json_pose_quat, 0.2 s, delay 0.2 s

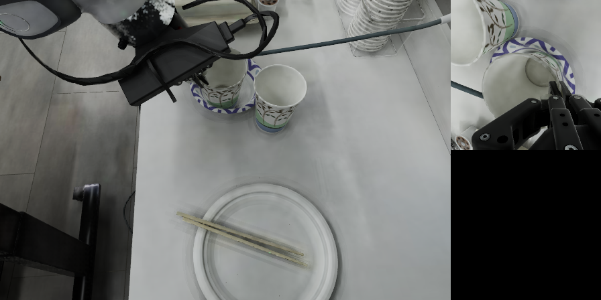R 544 140 102, 38 14 -91, -89 -22 -40, 5. Camera 545 -219 539, 6 45 -89, 100 -9 2
{"arm": {"position": [0.544, 0.140, 0.102], "rotation": [0.176, -0.772, 0.601, -0.110], "gripper": 0.005}}

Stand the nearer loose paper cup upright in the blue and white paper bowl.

{"arm": {"position": [0.539, 0.146, 0.105], "rotation": [0.128, -0.781, 0.601, -0.113], "gripper": 0.000}}
